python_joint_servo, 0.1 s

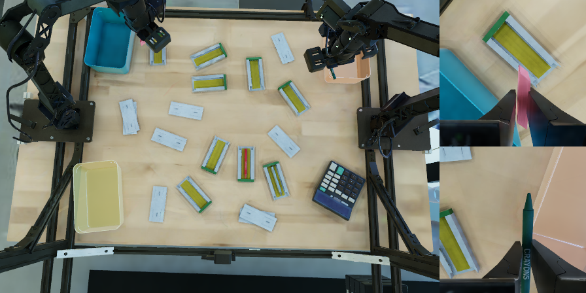R joints -45 83 52 -58 0 27, 166 -300 98, 0 0 -100, 29 -96 0, 6. L joints 48 102 75 -63 0 2, 235 237 109, 1 0 -100, -70 -71 0, 8. Camera -246 18 1004, 18 0 -98, 2 -100 1
right.servo_j([-0.780, 1.448, 0.910, -1.015, 0.005, 0.473])
right.gripper.move(0.006)
left.servo_j([0.833, 1.785, 1.315, -1.092, -0.002, 0.028])
left.gripper.move(0.008)

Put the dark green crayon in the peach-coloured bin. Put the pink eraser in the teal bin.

right.servo_j([-0.972, 1.455, 0.911, -1.009, 0.005, 0.394])
right.gripper.move(0.000)
left.servo_j([1.028, 1.650, 1.144, -1.059, 0.000, 0.102])
left.gripper.move(0.000)
